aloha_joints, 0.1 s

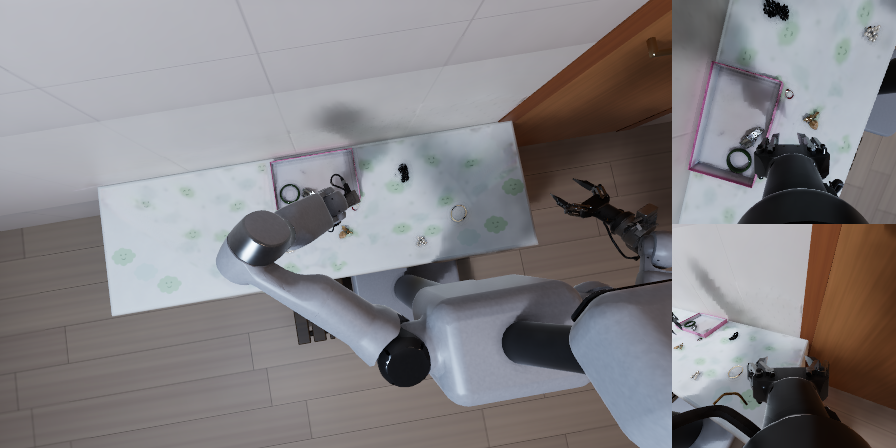R joints -120 58 82 114 31 -20 -51, 288 -438 231, 71 33 -62, 40 -92 -3, 88. L joints 135 45 -52 -108 -67 31 8, 337 293 66, 1 0 -100, -96 -29 -1, 42. Camera 212 297 1284, 8 -2 -100, -17 -99 0
[2.350, 0.783, -0.901, -1.882, -1.164, 0.533, 0.140, 0.48, -2.095, 1.004, 1.440, 1.987, 0.535, -0.356, -0.886, 1.00]

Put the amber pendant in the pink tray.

[2.354, 0.775, -0.903, -1.923, -1.226, 0.562, 0.076, 0.47, -2.095, 1.004, 1.440, 1.987, 0.535, -0.356, -0.886, 1.00]
